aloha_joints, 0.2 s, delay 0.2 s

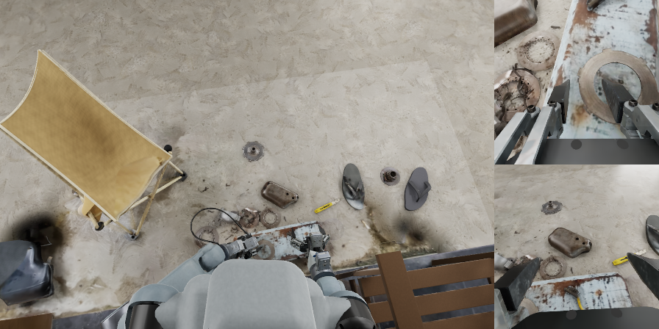R joints -115 72 28 123 12 -14 2, 289 -209 244, 79 13 -60, 15 -99 -2, 101. L joints 76 -63 13 -93 5 20 20, 240 -41 77, 28 -61 -74, -91 -43 1, 39. Camera 74 23 1561, 33 0 -94, 3 -100 1
[1.321, -1.094, 0.228, -1.623, 0.096, 0.350, 0.345, 0.39, -2.011, 1.260, 0.495, 2.144, 0.212, -0.246, 0.038, 1.00]

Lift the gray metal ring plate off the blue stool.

[1.321, -1.097, 0.230, -1.618, 0.099, 0.343, 0.338, 0.00, -2.011, 1.260, 0.495, 2.144, 0.212, -0.246, 0.038, 1.00]
